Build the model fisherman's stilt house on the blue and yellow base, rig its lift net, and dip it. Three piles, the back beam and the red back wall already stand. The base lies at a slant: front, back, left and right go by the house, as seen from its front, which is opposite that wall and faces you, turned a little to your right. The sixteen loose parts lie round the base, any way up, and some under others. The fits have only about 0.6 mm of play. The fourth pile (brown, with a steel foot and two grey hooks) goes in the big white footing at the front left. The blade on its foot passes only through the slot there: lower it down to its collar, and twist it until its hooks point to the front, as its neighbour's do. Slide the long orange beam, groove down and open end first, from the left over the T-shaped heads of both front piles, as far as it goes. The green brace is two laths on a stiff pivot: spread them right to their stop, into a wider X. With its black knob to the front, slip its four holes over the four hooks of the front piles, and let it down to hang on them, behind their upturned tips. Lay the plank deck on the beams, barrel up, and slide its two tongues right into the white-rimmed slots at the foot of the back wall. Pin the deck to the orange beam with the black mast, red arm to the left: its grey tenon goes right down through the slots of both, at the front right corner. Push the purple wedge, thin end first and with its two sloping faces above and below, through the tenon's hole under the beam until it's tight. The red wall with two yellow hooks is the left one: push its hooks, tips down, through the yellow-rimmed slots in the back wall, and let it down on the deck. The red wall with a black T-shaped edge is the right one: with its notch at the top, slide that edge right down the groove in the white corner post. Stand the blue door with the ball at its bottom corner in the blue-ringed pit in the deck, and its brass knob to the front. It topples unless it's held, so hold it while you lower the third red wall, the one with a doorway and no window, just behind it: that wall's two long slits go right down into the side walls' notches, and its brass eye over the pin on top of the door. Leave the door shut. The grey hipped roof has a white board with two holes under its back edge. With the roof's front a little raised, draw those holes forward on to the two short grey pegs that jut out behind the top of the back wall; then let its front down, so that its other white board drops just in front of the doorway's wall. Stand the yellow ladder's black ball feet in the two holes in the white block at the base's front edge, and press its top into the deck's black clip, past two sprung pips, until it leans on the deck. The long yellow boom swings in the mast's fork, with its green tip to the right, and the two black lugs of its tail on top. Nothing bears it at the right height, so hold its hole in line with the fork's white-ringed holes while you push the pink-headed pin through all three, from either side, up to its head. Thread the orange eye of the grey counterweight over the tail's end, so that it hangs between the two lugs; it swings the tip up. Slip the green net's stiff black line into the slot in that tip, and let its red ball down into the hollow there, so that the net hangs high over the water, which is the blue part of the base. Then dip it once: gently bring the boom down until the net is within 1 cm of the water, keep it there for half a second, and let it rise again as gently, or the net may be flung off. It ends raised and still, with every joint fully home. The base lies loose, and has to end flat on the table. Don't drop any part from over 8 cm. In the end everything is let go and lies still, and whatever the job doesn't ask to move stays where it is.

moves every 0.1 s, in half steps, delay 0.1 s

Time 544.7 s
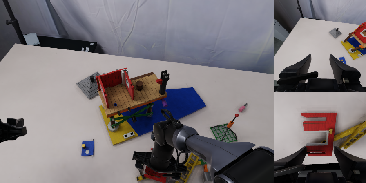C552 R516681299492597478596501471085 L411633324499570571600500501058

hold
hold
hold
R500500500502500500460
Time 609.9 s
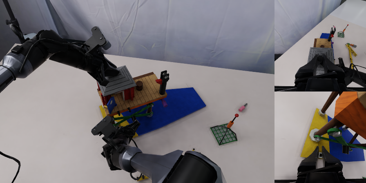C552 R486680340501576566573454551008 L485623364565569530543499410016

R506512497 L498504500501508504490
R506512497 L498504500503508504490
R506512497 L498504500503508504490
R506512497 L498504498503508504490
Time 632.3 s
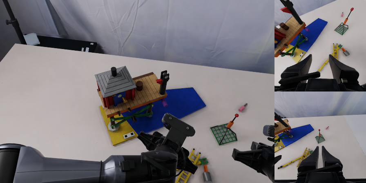C552 R578629304515567573598503478008 L526647312521579557585515449053

R519514456494514499500 L549540488502502502500
R514516459494514499500 L550546486
R515516455492516499500 L558556482504502499500
R511514466494512499500 L542546487
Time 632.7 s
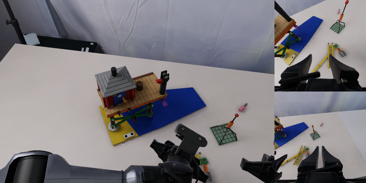C552 R583631296522569569595500469008 L534655309521579557584515448053

R505512479496506501500 L538546488502502500500
R499508492 L537542490
R495506497 L537540490
R494506499 L533538490502502500500
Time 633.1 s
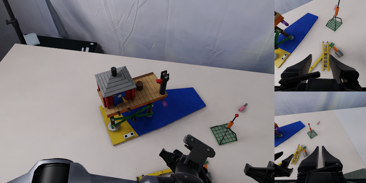C552 R585631293527570566593498464008 L540663307522579557583515447053

R494504499 L523528494
R494504499 L517522503
R496502501 L512520510
L510516512
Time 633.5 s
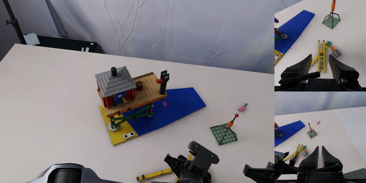C552 R584632292526570566593499464008 L544669305523579556583515446053

L509516515
L507514517
L507514519
L508514521
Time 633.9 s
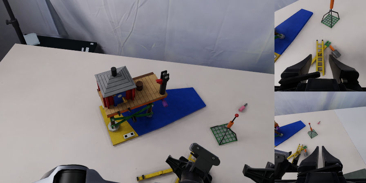C552 R584632293526570566594499465008 L545672305523579556582515445053

L503510520
L501504518
L500500514
L498500514
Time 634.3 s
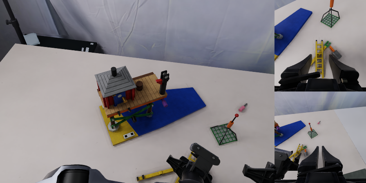C552 R584632293526570566594499465008 L546673306524579556582515445053

L498500514
L498500514
L498500512
L499500506
hold
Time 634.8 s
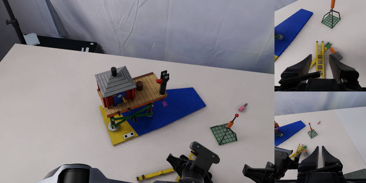C552 R584632293526570566594499465008 L546673307523579557582515445053

hold
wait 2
L501512506500496502500
L502522512501494504500
L499528516499494504500
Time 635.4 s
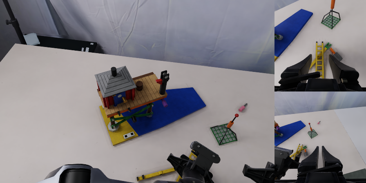C552 R584632293526570566594499465008 L547674308523579557583515446053

L494522513499496504500
L496516513
L502512510
L504514510
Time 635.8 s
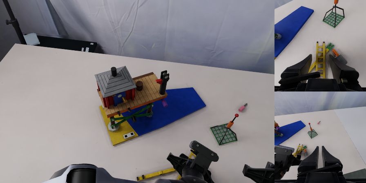C552 R584632293526570566594499465008 L546677310521579558583516447053

L504514510
L504516510
L504514510
L505510505
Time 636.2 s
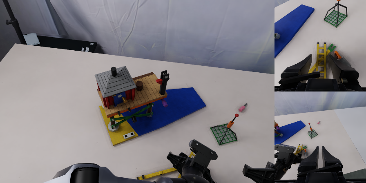C552 R584632293526570566594499465008 L547679312520579558584517449053

L504504501
hold
hold
hold
L502500498500502500460
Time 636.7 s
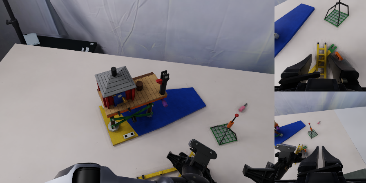C552 R584632293526570566594499465008 L547681313519579558584517449053

L502500498500502500460
L502500498500502500461
L500500500500502500472
L500500500500500500472
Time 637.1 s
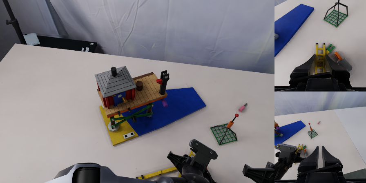C552 R584632293526570566594499465008 L547681312520579558584517448029

L498500500500500500472
hold
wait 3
R509502507502498489540 L496474499
R519506515505494479540 L494448499
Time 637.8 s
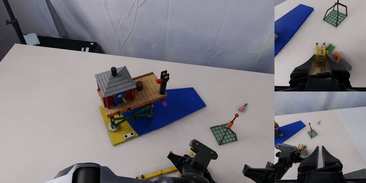C552 R584632293526570566594499465015 L547681312520579558584516448029

R528500524507490466526 L488426504491494497490
R533492527507488456507 L483412507482488491490
R530484532508486452500 L476412512471482485490
R524478535511484454500 L472414515464480482490
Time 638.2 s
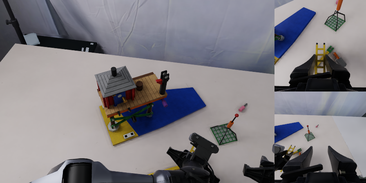C552 R588632296534562571594484469047 L546671313521582554585512449029

R516472538513482457500 L467422511462482480490
R509466539515480457500 L463430508460482480490
R497462541515478459500 L462436504460484480490
R489460542517476459500 L464438500460484478490
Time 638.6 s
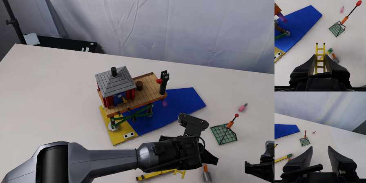C552 R590627301540547578590465475047 L541658316525589539591492459029

R479458544518472461500 L465440498460486476490
R471458543518470463500 L467440495461486474490
R461458543519468466500 L469440495463488472490
R454460540519466468500 L473436496463488472490
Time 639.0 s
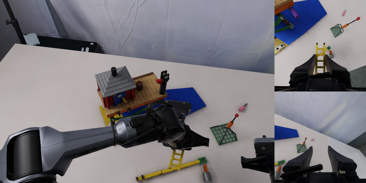C552 R587620308537531588584449482047 L534649317532592522592474472029

R443462538519464470500 L475436496465488469490
R437462535520460474500 L475436494464486467490
R426466533520458476500 L475438494466486467490
R418470530519454479500 L477436498466486465490
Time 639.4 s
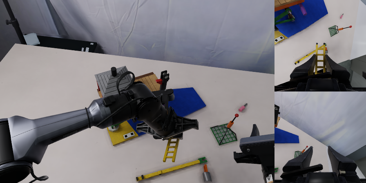C552 R579614313525515596577437490047 L528640317545589508589456487029

R413476523517454481500 L480434499470486464490
R410478517515454483500 L480432501470484464490
R407484511514454486500 L480432501471484462490
R402488506512454488500 L480432503471484462490
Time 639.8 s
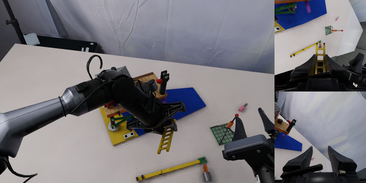C552 R566609316502503600570428500047 L523632318559581498580441505029

R398492499511452490500 L481432507473482462490
R398494495511452490500 L480432511475482460490
R399498488509452490500 L478432516477482459490
R398500483509450492500 L479432520479482459490
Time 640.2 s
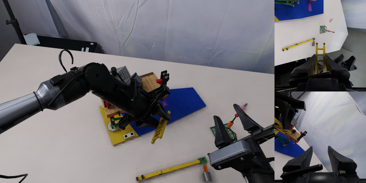C552 R550606316478496597563424511047 L519623319574567494566429524029

R429502487505466495500 L488448512487488470490
R430504481503464495500 L489456510492490475490
R423506476503462495500 L489460510492492475490
R438506482501468496500 L491468508495494481490
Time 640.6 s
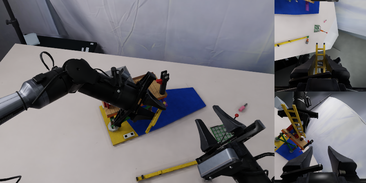C552 R538605313458493591558421520047 L515616322584554495553422535029

R433504477504466497500 L497474505498496486490
R431504473504462497500 L502482498499500492490
R440502478504468497500 L504486497
R444502479504470497500 L504486497
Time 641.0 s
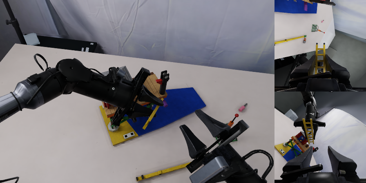C552 R529605310445491583553419527047 L514614323587550496548421538029

R446502483504474497500 L504488497
R448500482502474498500 L502488498
R459498486502480500500 L502490498
R469494499502486500500 L502494498
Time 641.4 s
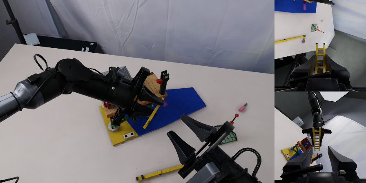C552 R520606307432491573547418533047 L515613323587549496546420538029

R473494509502492500500 L502496500
R478492514
R482492515
R485494517498498502500
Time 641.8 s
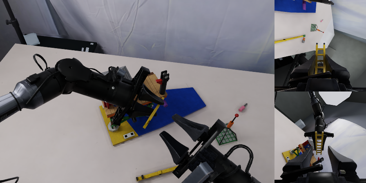C552 R517606306429490569545417534047 L515613323588548496546420538029

R485496519
R485496517
R490496512
R493498509
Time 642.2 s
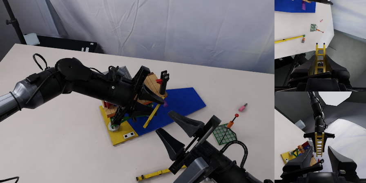C552 R514605308428489569545418535047 L515612323588548496546419538029

R497498507
R497498507
R497498507
R497500507
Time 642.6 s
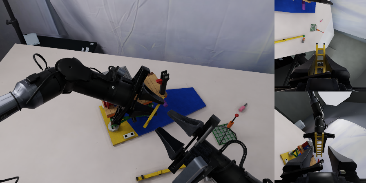C552 R514605309428489569545418534047 L515612323588548496546419538029

R497500505
hold
hold
hold
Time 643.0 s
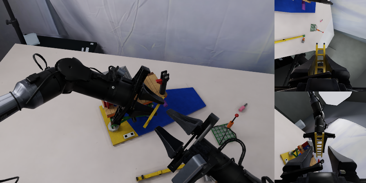C552 R514605309428490569545418535047 L515612323588548496546419538029

hold
hold
hold
R491500508
R483502517498498500500
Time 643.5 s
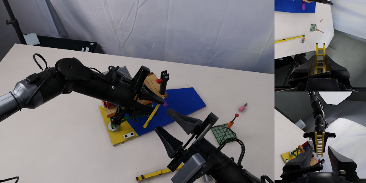C552 R514605310428491569545418536047 L515612323588548496546419538029

R487502516
R487502516
R485504517
R484500515
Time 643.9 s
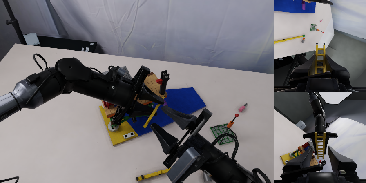C552 R511606312428491568545419538047 L515612323588548496546419538029

R490500512
R491500510
R489498510
R488498512
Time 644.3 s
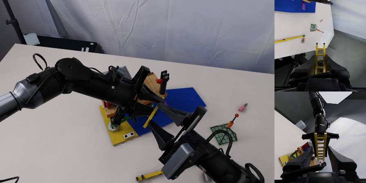C552 R509606314428491568545419538047 L515612323588548496546419538029

R488498512
R491500510
R497500505
hold
